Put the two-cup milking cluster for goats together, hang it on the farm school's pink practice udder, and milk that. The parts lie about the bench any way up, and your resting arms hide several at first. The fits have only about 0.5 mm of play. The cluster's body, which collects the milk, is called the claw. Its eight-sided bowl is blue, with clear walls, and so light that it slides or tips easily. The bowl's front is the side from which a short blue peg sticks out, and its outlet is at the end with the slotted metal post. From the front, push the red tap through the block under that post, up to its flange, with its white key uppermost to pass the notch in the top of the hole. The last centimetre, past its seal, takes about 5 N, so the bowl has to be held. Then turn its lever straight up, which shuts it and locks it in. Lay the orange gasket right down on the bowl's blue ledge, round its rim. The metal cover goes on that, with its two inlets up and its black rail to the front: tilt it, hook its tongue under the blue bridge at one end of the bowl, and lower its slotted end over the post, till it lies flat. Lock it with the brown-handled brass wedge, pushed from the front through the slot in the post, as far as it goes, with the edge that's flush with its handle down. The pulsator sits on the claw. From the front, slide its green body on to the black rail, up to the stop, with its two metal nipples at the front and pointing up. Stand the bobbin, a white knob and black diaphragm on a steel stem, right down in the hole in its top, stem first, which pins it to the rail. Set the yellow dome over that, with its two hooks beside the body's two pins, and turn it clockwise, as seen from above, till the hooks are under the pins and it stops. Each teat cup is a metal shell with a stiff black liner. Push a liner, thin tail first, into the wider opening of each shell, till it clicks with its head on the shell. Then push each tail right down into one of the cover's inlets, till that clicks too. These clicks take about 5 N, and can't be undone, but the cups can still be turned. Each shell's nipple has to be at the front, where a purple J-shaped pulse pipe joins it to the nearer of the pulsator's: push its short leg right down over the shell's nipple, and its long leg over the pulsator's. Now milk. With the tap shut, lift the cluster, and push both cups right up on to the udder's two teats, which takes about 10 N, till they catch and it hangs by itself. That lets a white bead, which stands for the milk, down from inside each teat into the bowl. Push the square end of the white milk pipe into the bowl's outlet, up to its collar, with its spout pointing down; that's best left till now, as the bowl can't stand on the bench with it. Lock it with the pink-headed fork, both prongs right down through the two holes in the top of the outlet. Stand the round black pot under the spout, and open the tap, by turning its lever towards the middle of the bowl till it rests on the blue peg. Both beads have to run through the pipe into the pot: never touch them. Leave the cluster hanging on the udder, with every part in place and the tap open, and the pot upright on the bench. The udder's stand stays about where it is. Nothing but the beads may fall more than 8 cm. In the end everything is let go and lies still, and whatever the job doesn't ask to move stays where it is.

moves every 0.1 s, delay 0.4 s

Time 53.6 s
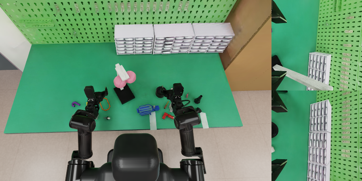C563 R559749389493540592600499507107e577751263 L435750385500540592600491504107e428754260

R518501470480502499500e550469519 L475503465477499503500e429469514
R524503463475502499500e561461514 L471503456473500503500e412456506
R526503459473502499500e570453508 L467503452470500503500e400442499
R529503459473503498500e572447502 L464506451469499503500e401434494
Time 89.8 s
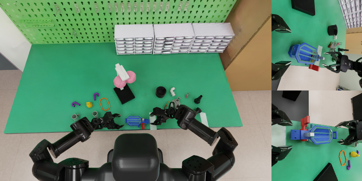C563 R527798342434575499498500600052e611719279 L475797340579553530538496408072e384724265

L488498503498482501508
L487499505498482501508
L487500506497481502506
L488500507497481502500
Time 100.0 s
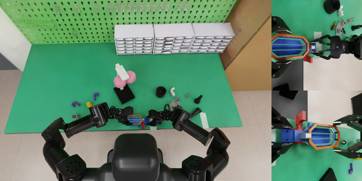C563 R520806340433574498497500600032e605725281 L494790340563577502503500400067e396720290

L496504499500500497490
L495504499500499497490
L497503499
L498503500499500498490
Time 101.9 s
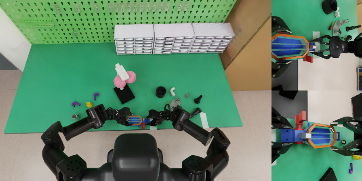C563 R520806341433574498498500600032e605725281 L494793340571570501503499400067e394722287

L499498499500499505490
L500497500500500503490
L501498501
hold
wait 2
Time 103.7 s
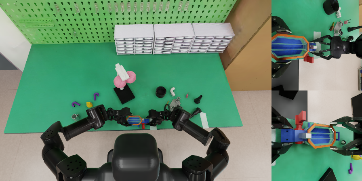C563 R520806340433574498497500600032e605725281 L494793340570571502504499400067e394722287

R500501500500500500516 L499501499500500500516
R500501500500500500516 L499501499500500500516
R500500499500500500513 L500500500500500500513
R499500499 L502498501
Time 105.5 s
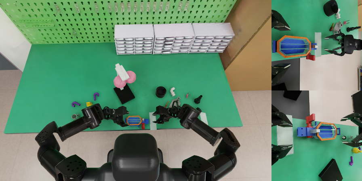C563 R534797345435576501502500600046e613718278 L488788339570571502505498400082e389718285

R534495522501507496500 L518468491501491498492
R534496522500507497500 L519467493502490497487
R534497523500508497500 L520467492501490496489
R532496522500508497500 L520468492501491497492
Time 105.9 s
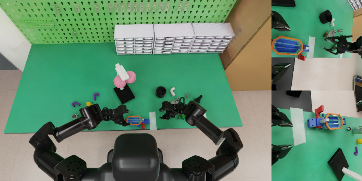C563 R546796353438579507510499600046e614715278 L491775338571569512518499402077e386715283

R519497514500505498500 L512481495501495498500
R519497514500506498505 L513480495501495498490e509511502
R525498517499508498505 L514475494500491498490e513514505
R532497522500509497500 L521466492501491496493
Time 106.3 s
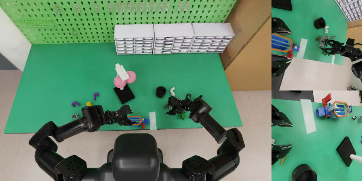C563 R559795361443581513520498598046e615713279 L498762336571567524533499406063e387716284

R530498522500510498500 L520467493501490496500
R527499520499510498500 L518470493501491497500
R522500517499509498500 L516475494501493497500
R517499514499507499500 L513479496501495498500
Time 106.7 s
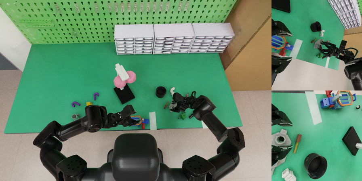C563 R569794367448583517529498596050e614713280 L504753334569565533543500410053e392720286

R509499508500504500500 L508488497
R508500507500505500500 L504495500
R508502508499506499500
R508503508499506499500
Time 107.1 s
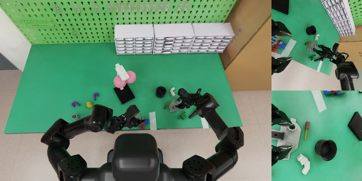C563 R579795374453585523541499591051e613712283 L510742332566562542555499416053e398723290

R505501508500505500500
R505501506500504500500
R506501505500504500500
R505501506499504500500
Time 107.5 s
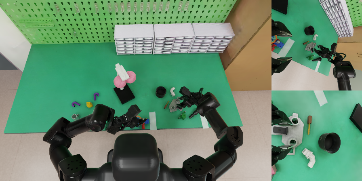C563 R583795377456586525548499588051e612713284 L511739332566561544555499417053e400723292

R505501506499504500500
R502500504
R501499502
hold
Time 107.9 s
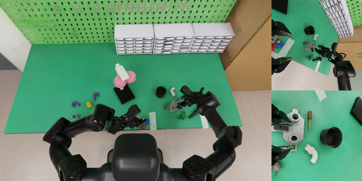C563 R586796379458587527553499585051e611713285 L511739331566561543555499417053e400723292

hold
hold
hold
hold
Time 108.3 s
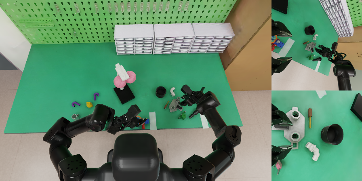C563 R587797380458587528555500584051e610714286 L512739331566561543555499417053e400723292

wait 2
R496507503
R494512505
R492514504
R494512503
R495510502
R496508502
R496507502
R497507501
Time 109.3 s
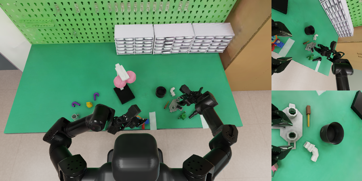C563 R585800382458586528555500583051e607716288 L512739331566561543555499417053e400723292

R497508501
R498507501
R498504500500500499464
R499501500500500499464
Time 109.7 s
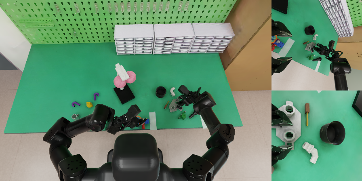C563 R583803383458586528555500583051e605717289 L512739331566561543555499417053e400723292

R499501499500499500474
R501501498500500500488
R501501498499500500488
R500501498499500500487
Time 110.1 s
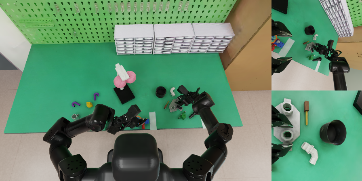C563 R582805384459587528556499583034e603718290 L512739331566561543555499417053e400723292

hold
hold
hold
hold
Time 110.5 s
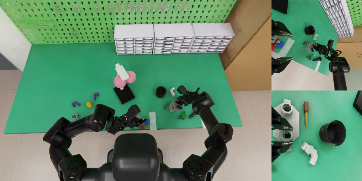C563 R582805383458587528555500583028e604718290 L512739331566561543555499417053e401723292

R500486499 L510509506
R499471499501501500490 L520518512
R499464501 L522521510
R493464498505505504490 L512512504
R485466492507509507490 L503504500
R485473487506508507490
R485477484504508507490
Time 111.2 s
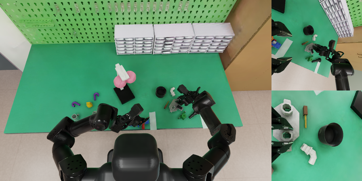C563 R582799382459587528556500583028e607716288 L516743335566561544556500417053e404725293

R482475484504510507490
R481474484504510507490
R481475483502509506490
R480476482500509505490
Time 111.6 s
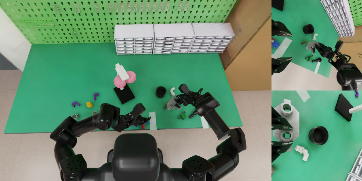C563 R576787380455580539566499575028e615712279 L518745336566561543555499417053e406727294

R478475482500508505490
R485482488500505504490
R485484488498504502490
R480481485496505502490
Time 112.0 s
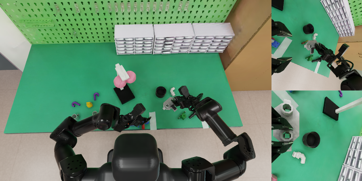C563 R568777373455575549576504564028e621709271 L518745336566561543555499417053e406727294

R473474484497505503490
R484481491499503502490
R483484489497501500490
R479483485494501498490
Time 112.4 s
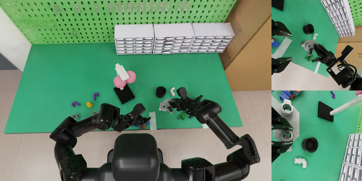C563 R561770367456575550582509557028e623707268 L518745336566561543555499417053e406727294

R471476486495500499490
R478479493
R481484494498498499490
R484489492497497498490e490508515
